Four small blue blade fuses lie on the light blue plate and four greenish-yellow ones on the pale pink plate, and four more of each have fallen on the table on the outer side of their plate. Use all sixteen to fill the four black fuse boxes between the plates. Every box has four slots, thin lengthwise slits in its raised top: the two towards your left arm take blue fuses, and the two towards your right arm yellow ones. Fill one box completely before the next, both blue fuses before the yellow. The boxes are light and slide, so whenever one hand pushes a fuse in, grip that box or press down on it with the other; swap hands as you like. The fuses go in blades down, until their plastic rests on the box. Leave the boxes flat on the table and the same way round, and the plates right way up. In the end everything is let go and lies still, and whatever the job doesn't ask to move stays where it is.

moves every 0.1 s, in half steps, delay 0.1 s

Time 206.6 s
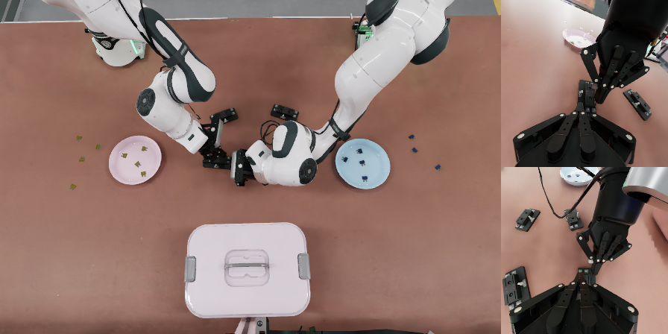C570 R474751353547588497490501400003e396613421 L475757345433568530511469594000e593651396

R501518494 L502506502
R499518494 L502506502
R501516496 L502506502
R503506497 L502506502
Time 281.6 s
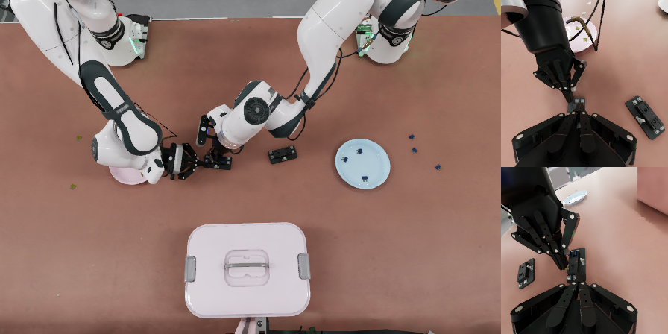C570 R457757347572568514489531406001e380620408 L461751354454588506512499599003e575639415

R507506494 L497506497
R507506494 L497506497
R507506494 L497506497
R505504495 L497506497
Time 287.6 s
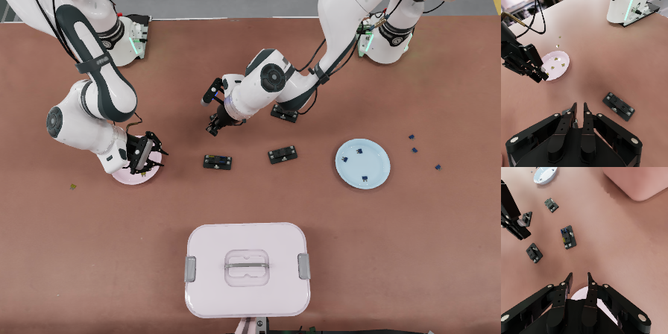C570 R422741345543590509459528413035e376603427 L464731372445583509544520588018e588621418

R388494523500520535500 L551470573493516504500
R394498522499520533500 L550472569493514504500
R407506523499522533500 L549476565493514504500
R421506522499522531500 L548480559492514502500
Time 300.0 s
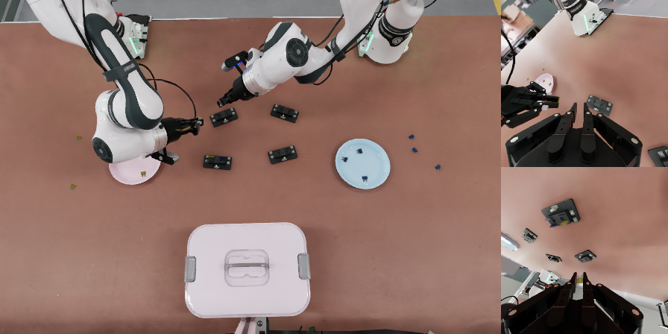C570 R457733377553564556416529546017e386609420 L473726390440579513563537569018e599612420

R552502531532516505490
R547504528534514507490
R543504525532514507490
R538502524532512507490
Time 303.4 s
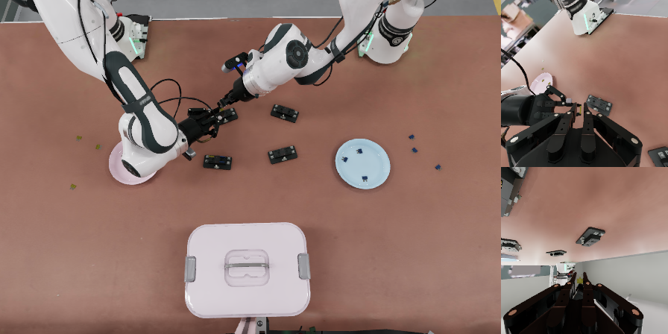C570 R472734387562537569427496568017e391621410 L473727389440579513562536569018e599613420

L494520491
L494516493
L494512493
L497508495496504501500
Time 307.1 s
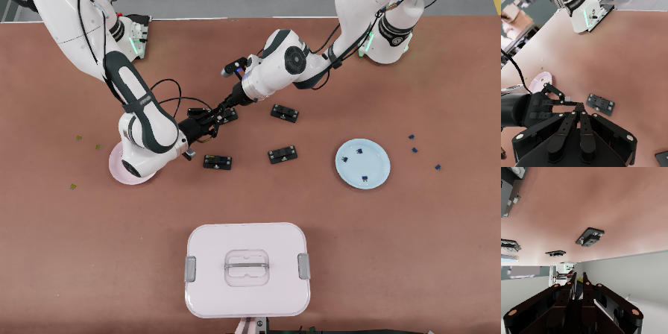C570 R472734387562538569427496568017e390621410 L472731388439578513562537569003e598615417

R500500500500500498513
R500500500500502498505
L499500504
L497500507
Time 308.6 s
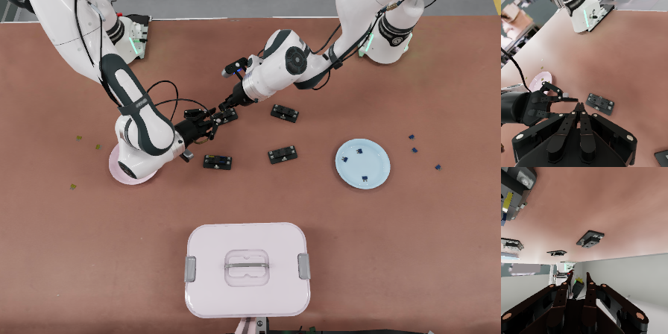C570 R470734385563538568426503567030e389621409 L473731387439579513562536570003e598615417

R482504473455486475500 L511502432523470485497
R477500470453486474500 L495500415523468485497
R473496471452484476471 L475500407521468485497
R469492472452484476471 L461506406522468487497
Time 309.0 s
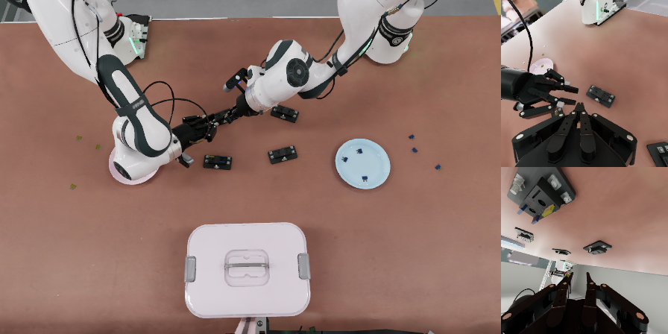C570 R468736380565541564425524561029e388621409 L476733379443581513555525580003e597616416

R473490481462488484472 L459508427517474492497
R472492484462486486489 L453520427517474492497
R473496481460484484500 L450530423519474492497
R477496487467486489500 L456526432517478492497
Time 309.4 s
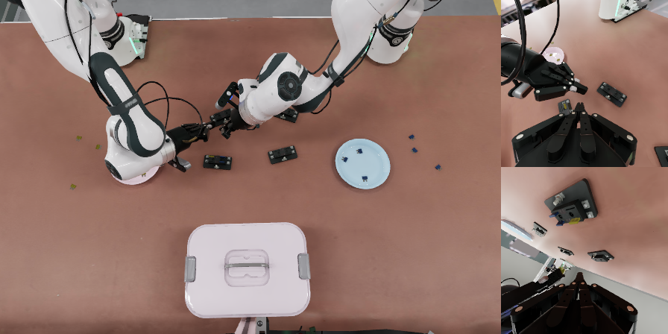C570 R466736375567545559426544551001e387619410 L473735368446583513545516588003e592621415

R474498485464484487500 L451528427516476490497
R473500481460482486500 L448532424516474490497
R476498485465486489500 L453524437514478491497
R474498483462484488500 L452530441514476491497
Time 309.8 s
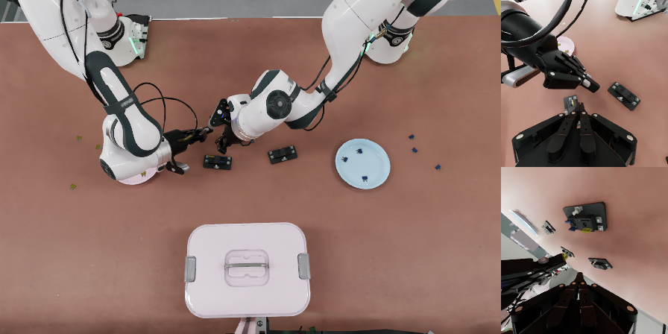C570 R464738371568549554428560536001e385618410 L468740357449585514535506594003e586630412

R473498479458482487500 L453536445516472490497
R472502476453478484500 L457538452518468488497
R469502472449478483500 L460538460517466486497
R471504472449476483500 L465530473514472489497
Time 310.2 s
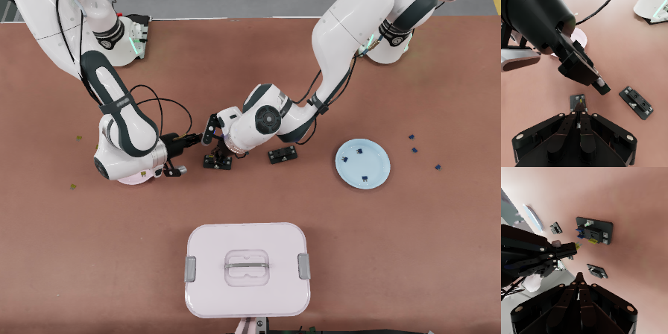C570 R461739366570552549433572518001e384618410 L465747352452586514522496597003e581638410

R471504472447476483500 L471520482510476492497
R473504471447476485500 L477506487507484494497
R475504471447476485500 L483496489505490495497
R477504472447474485500 L488490490503494497497
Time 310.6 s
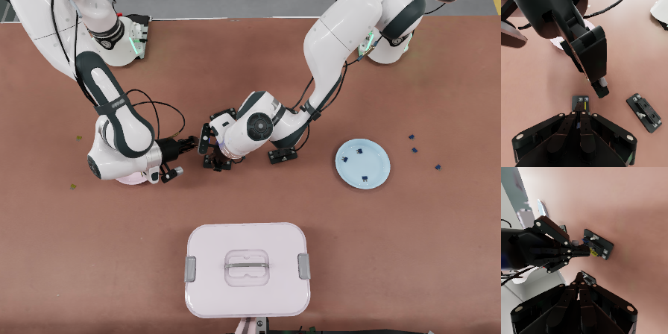C570 R459742361570556544440580495001e383618410 L462750351453587514514492599003e577644410

R479504470447474485500 L490488490
R481506469448474487500 L490490492
R481508469450476487500 L490492494
R485510469450474487500 L490492494
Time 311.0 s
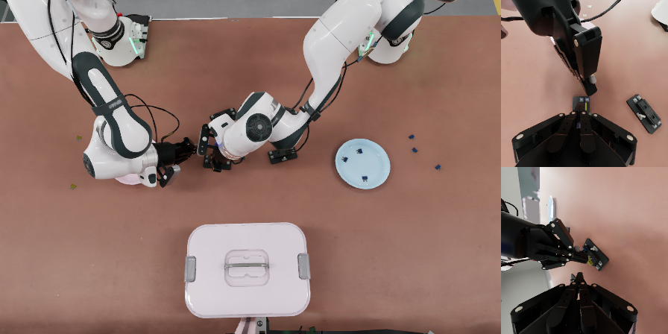C570 R456744356571560537449580468001e382618410 L462750350453587514514491599003e577644410

R487512468450474487500 L490492494
R493516467448476487500 L490492494
R497520468448476487500 L493496495
R504524470450476487500 L495500497
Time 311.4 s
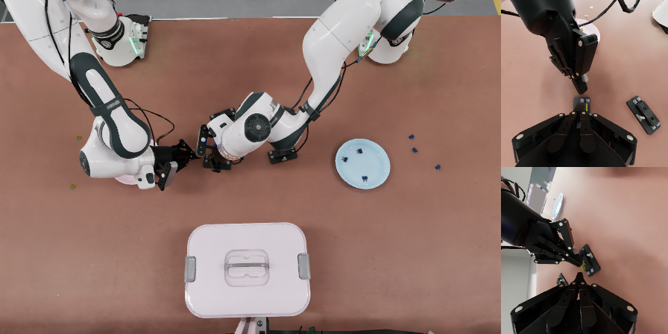C570 R454747351570564531460571442001e381618410 L461749349454587514512490599003e577645410

R508524474454478488500 L498502498
R509522477465484489500
R513520483467484491500
R513518485468484493500
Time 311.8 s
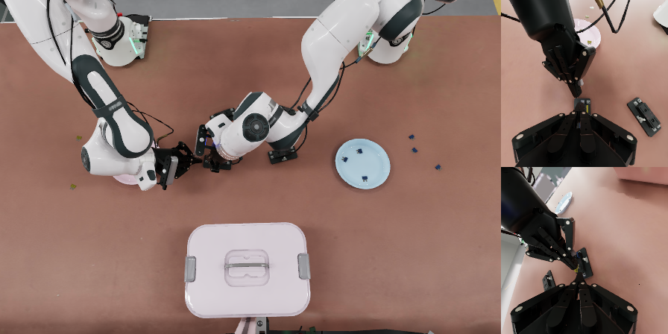C570 R454751348571566524472558423001e380618409 L461749349454587514512490599003e576645411

R513516487468486493500
R516514490461482492500
R515512493457480491500
R513510495461482492500
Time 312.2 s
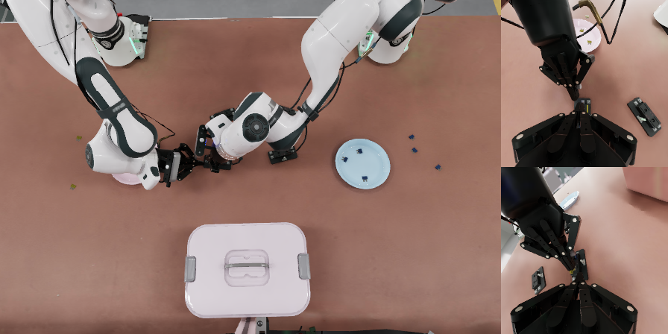C570 R456753346571567520481546413001e381619408 L461749349454588514512491599003e576645411

R509506496468486493500
R505502497479492497500
R503498495487496499500
R501496496494498499500
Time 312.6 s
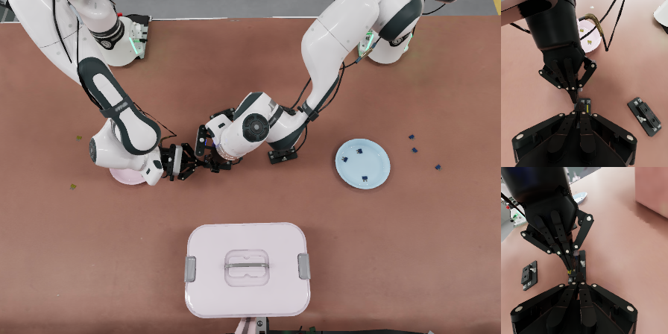C570 R457755346572568516489533406001e381619409 L461749349454588514512491599003e576645411

R503496495
R503496495
R503496495
R503496495
R503496495
R503496495
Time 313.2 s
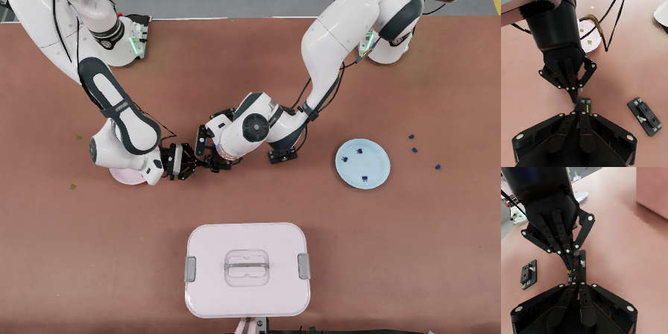C570 R457755346571568515490532406001e381619409 L461749349454588514512491599003e576645411

R503496495
R501496496
R501496496
R500496498
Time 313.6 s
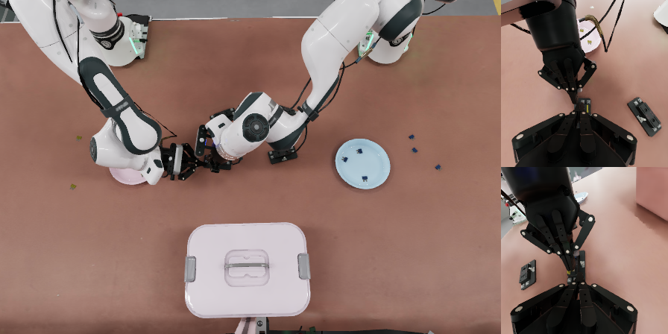C570 R457755346572568515489531406001e381619409 L461749349454588514512491599003e576645411

R500496498
R500496498
R502496500
R502496500
R502496500
R502496500
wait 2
R502502502 L502502502
R503508503 L502506502
R503514503 L502506502
R501518504 L500508502
R501522504 L500506500
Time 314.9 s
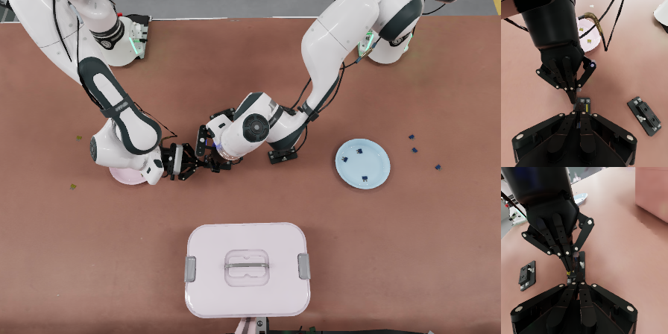C570 R457754346572568514489531406001e381619409 L461750350454588514512490599003e576645411

R499526504 L498506498
R499528504 L498506498
R501530504 L497506497
R501526504 L497506497
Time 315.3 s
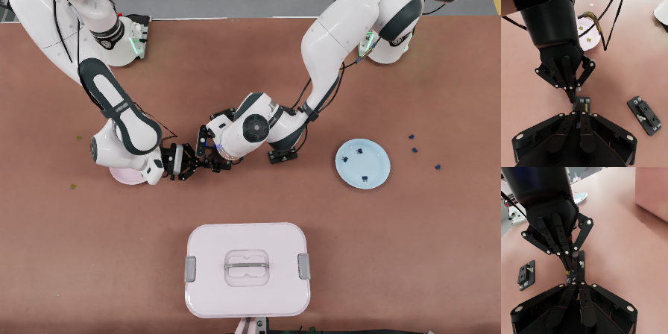C570 R457755346572568514489531405001e381619408 L461751350454588515512490599003e576646411

R501522504 L497506497
R502518502 L497506497
R502516502 L495506495
R502516502 L495506495
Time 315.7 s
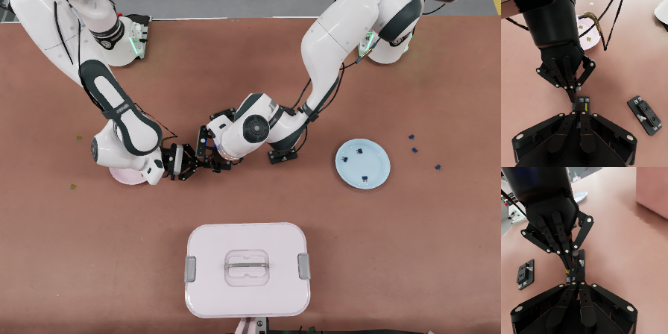C570 R457756346572568514489531406001e381620408 L462751350455588515512490599003e576646410

R502514502 L495504495
R502514502 L495504495
R502514502 L494504493
R502514500 L494504493
R502514500 L494504493
R502512500 L494504491
R502512500 L492504490
R502512500 L492504490
R502512500 L491504488
R502512500 L492504490
R502510500 L494506493
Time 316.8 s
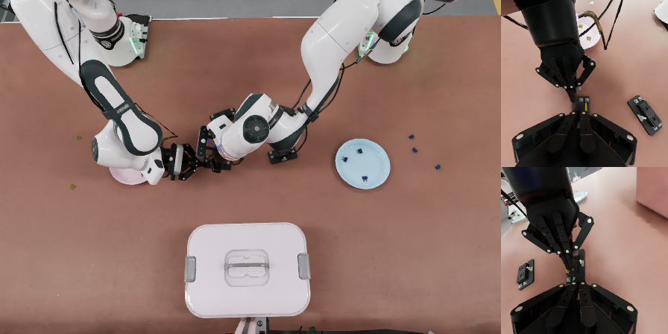C570 R457757346572568514489531406001e381620408 L462752350455588515512489599003e576646410

R502508498 L495506495
R503504497 L495506497
R503502495 L495510497
R503502495 L495512495
R503502495 L495514495
R503502495 L494514493
R503502495 L494514493
R503502497 L494514493
R502502498 L494514493
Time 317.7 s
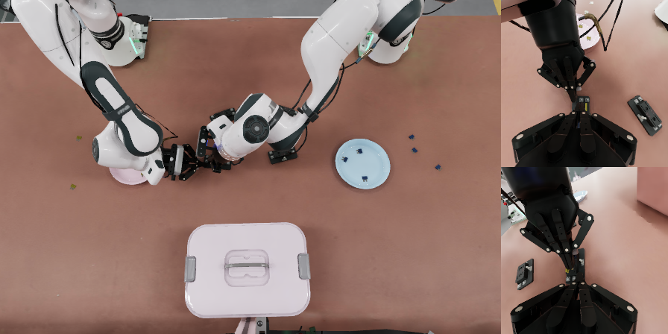C570 R457757346572568514489531406001e381620407 L462752350455588515512489599003e576646410

L494514493
L495514495
L495514495
L495514497
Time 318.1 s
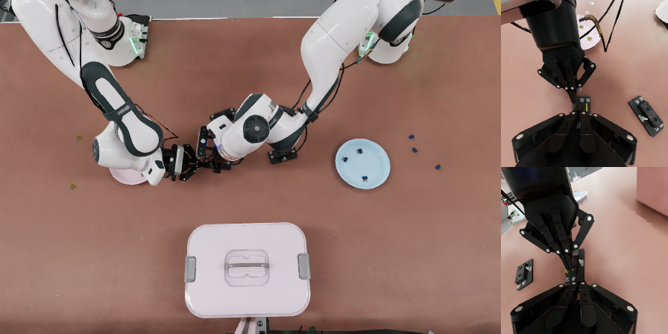C570 R457757346572568514489531406001e381621407 L461752350454588514512490599003e576646410

L495514497
L496514499
L496514499
L496514499
L496514499
L496514499
L498514498
L498514498
L498514498
L500502500
L502488502
L500484502
L500480502
L500474502
L498470502
L498472500
L498474500
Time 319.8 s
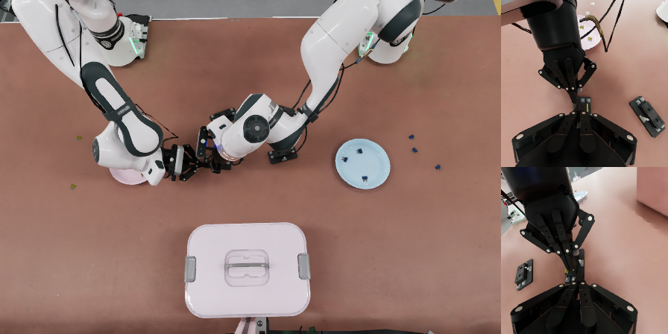C570 R457757346572568514489531406001e381621407 L461752349454588514511491599003e576646410

L496476501
L496478501
L496478501
L496478501
L496478501
L496478501
L496478501
L497482503
L501488504
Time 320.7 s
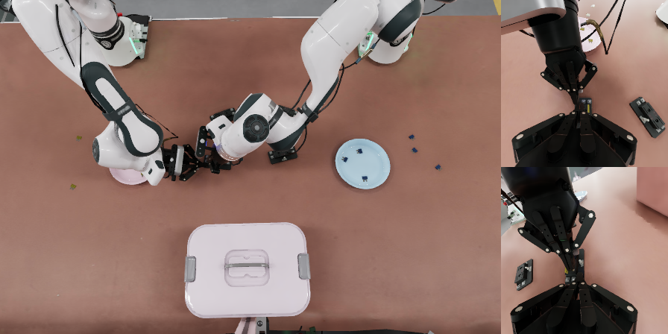C570 R458757346572568514489531406001e381621407 L461750349453587513512491599003e576646410

L503492505
L506492507
L506492507
L506492507
L506492507
L504492507
L506494507
L505494505
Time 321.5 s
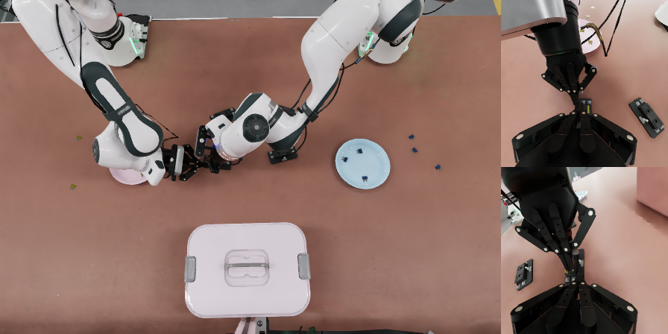C570 R458757346572568514489531406001e381621407 L460749349453587513512491599003e576646410

L505496505
L505498505
L503498505
L503498505
L503498505
L505498505
L505500503
L505500503
L505500503
L503500503
L505502503
R500504500 L505506505
L505506505
L505510505
L505510505
L505512505
L505512503
L503514503
L503514503
L503514503
L502514502
L502516502
L502516502
L502516502
L500516502
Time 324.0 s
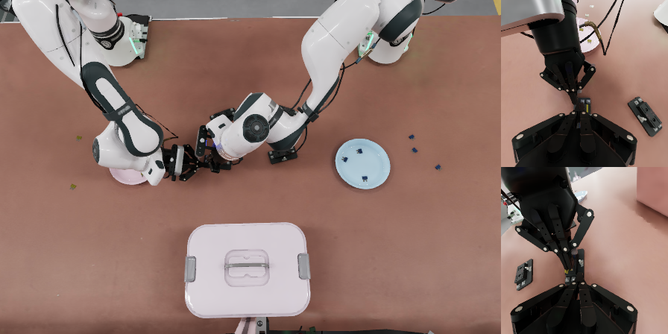C570 R458757346572568514489531406001e381621407 L461750349454588514512490599003e576646410

L500516500
L500514500
L500514500
L500514498
L497514497
L497514495
L496514493
L497514497
L498512498
L498514502
L499514504
L498516502
L498518500
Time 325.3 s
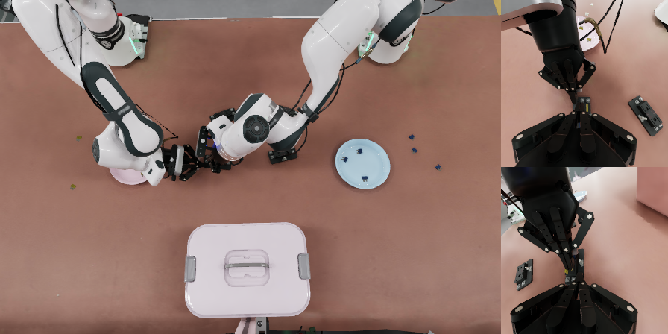C570 R458757346572568514489531406001e381621407 L461751350454588514512490599003e576646410

L498518498
L497518497
L495516497
L495514495
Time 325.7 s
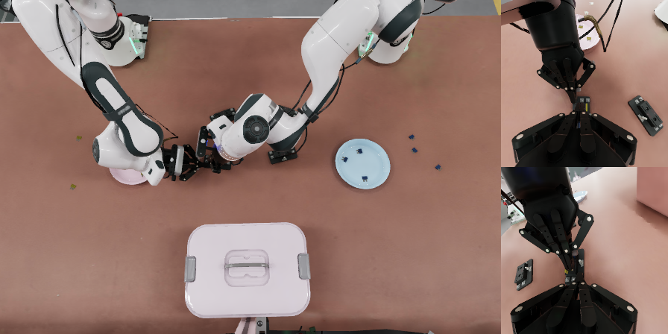C570 R458757346572568514489531406001e381621407 L462752350454588515512490599003e576646410

L495514495
L495514495
L495514495
L495514495
L495514495
L495514495
L497514497
L497514497
L500514498
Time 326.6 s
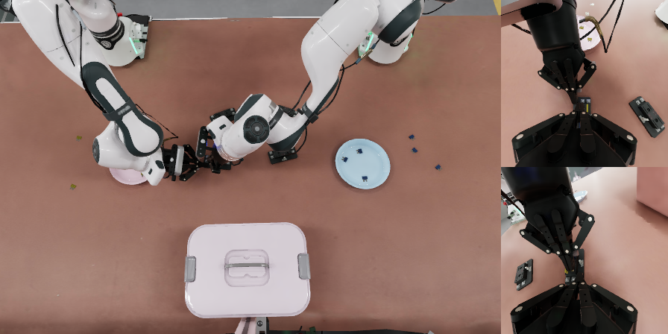C570 R458757346572568514489531406001e381621407 L461752349454587514512490599003e576647410

L500514500
hold
hold
hold
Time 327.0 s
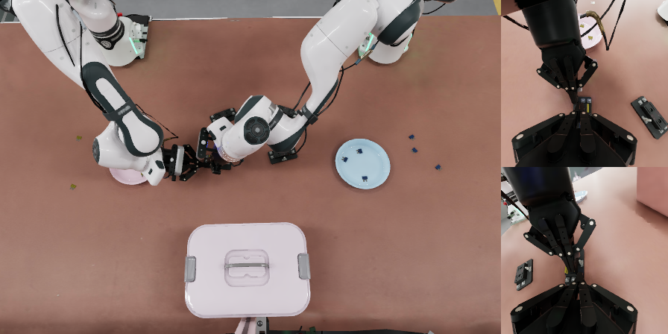C570 R458757346572568514489531405001e381621407 L461753349454587514511490599003e576648410

R500498500 L500498500
R500494500 L500496500
R500488500
R500480500
R495474503
R489466507
R486462509
R482456512
R478452513
R479448517
R480446521 L500496502500502500514
R479446523 L500494502500500498507
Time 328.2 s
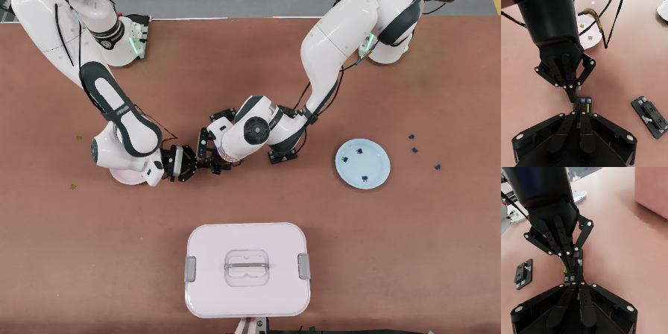C570 R457757345572568514489531405001e381620408 L461753349454587514512491599003e576648410

R477448528 L500490502500500498507
R476448528 L500484502
R477450528 L502478502
R481452527 L505472505
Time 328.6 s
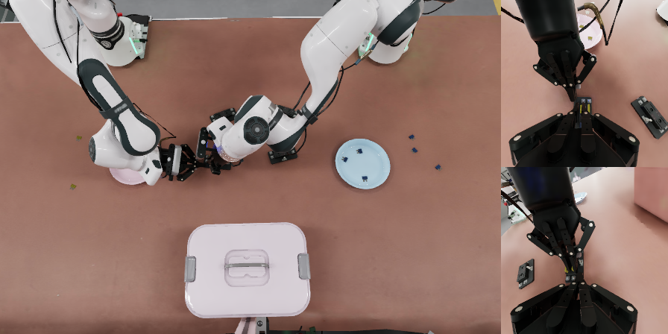C570 R456755345572568514489530405001e381619408 L461753349453587514512491599010e576647410

R483456524 L508466506
R483458524 L512462510
R483458524 L515458513
R483458524 L518458515
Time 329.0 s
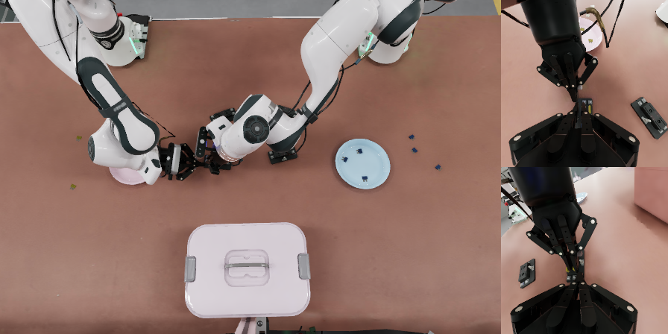C570 R456755346572568514489530405001e380618409 L460751348453587513512492599010e576647410

R484458522 L520464516
R484458522 L526470517
R484458522 L532476515
R484458522 L538478514
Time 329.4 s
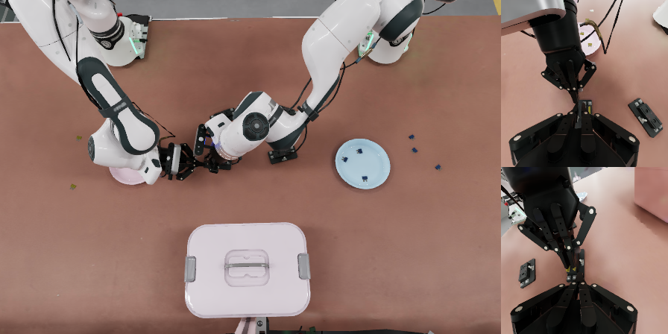C570 R456755346572568514489530405001e380618409 L460747348453587513513492599010e577645410

R484458522 L541480511
R484460520 L538480512
R487464513 L532482513
R494472508 L524482517
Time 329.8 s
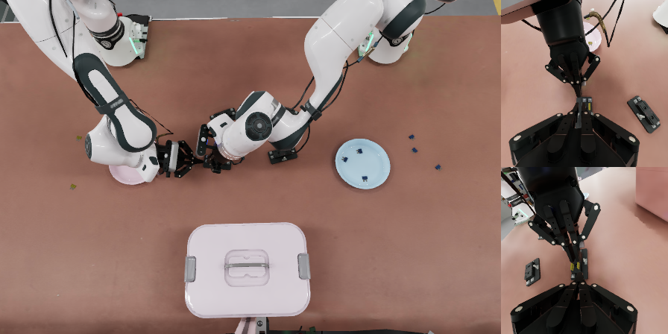C570 R454752348572568515490532406001e380616411 L462747348453587513512492599010e578643410

R500482502 L520484518
R504488499 L520484518
R505490497 L520484516
R505490497 L520484516
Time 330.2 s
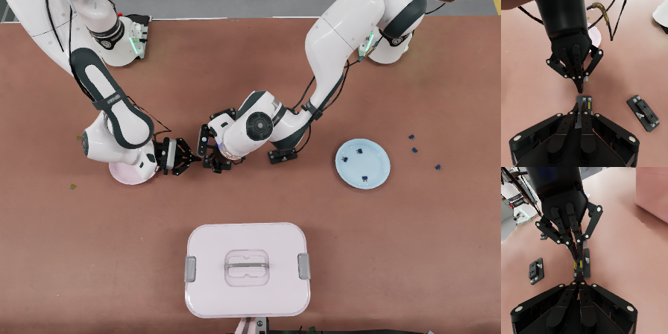C570 R453751349572568515490532406001e379615412 L463747348454588513512492599010e578643410

R505490495 L520484516
R505490495 L520484516
R503490493 L520484516
R503490493 L518484516
R503490493 L518482516
R503490495 L518486515
R503494495 L518490515
R502498498 L518496515
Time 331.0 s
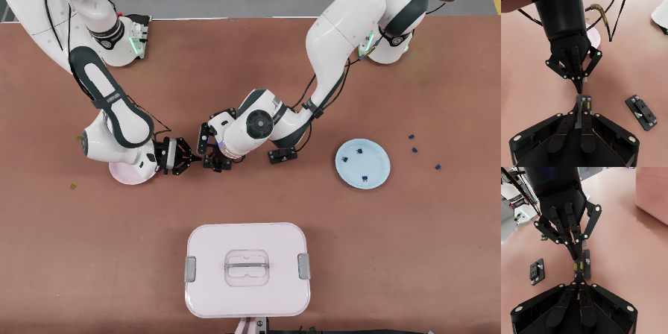C570 R453749349572568515489531406001e379614413 L463745348453588513512492599010e578642411

L518498515
L516498515
L515496513
L513496513
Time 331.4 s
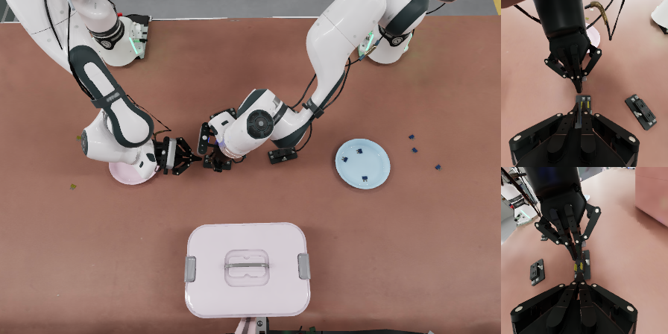C570 R454749349572568515489531406001e379614413 L463745348454588513512492599010e578641411

L513494513
L513494513
L513494513
L513496513
L513496513
L513496511
L510496510
L510496510
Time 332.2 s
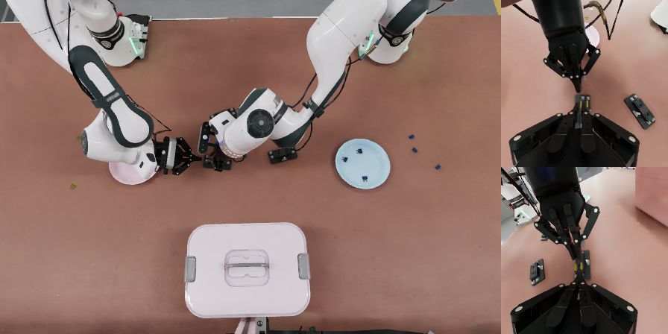C570 R454749349572568515490531406001e379614413 L464745349454588513512492599010e579641411

L508496508
L506496507
L503498505
L501498504
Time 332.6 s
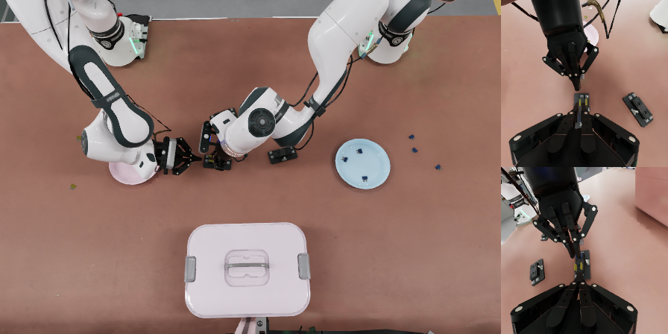C570 R454749349572568515489531406001e379614413 L465745349455588513513492599010e579639411

hold
hold
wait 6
R506488501496496499500 L504488501
R511474504490492500500 L513476501
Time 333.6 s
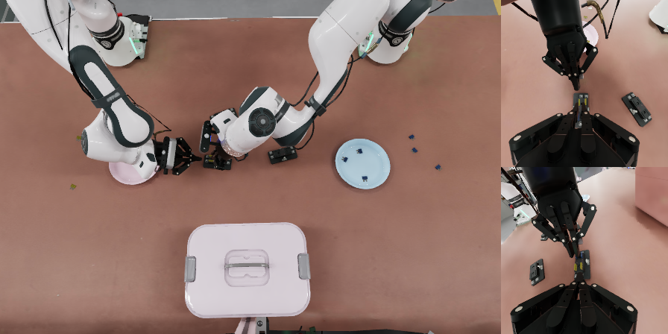C570 R454749349572568515489531406001e379614413 L465745350455588514512491599010e580638411

R530458516481484498518 L535464502505488497525
R546440524471476498518 L559456505510474492525
R560436538469472499517 L580458511514468489524
R566438549469472501500 L593464514513468487512
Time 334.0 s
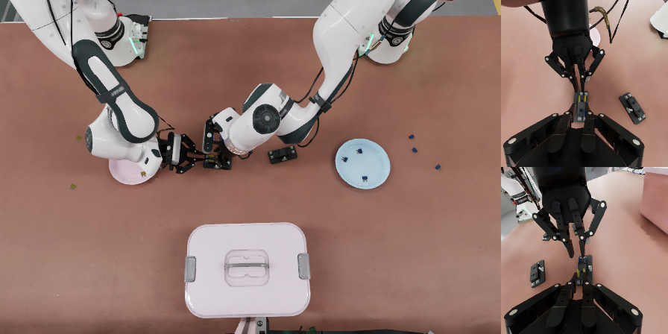C570 R460745350571569515498523403019e380612415 L470740350455589513503487599035e583633412

R570444554472474502500 L600470515513470487500
R570454558474476502500 L602478516511470487500
R572458558474476502500 L602482516512470489500
R572462556475478499500 L602486516510472490500
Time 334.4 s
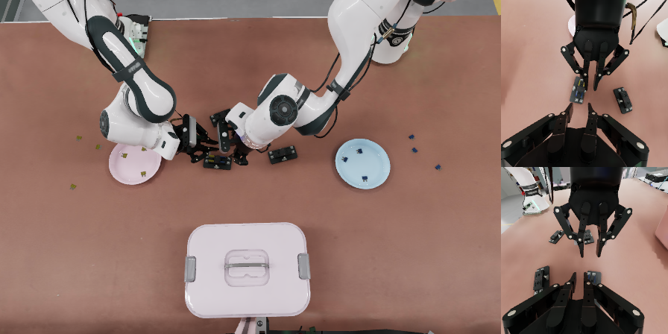C570 R472738358569571515509512401019e383608421 L485736351459591513487481597035e589623416

R555470543479482499500 L578488511506478492500
R556470541479484499500 L576488510506476492500
R559470542479484499500 L576488508506474492500
R570468546477482497500 L584490508506472492500
